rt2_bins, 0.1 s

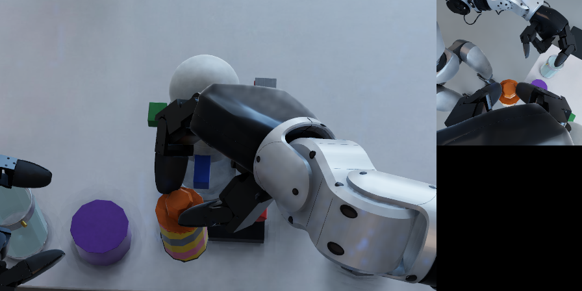R 278 30 243, -32 53 -79, 85 53 1, 19, tips -13 63 126, -14 91 123, -50 35 57. L 297 151 162, 25 -95 -17, 97 26 -3, 62, tips 11 44 127, 12 117 135, 44 38 56. Camera 4 -1 863, 46 1 -89, 2 -100 0

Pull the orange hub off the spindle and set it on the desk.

0 128 128 128 128 128 128 255 128 128 128 128 128 128 128 128 128 124 113 129 125 127 121 117 128 129 128 128 127 128 128 128 128
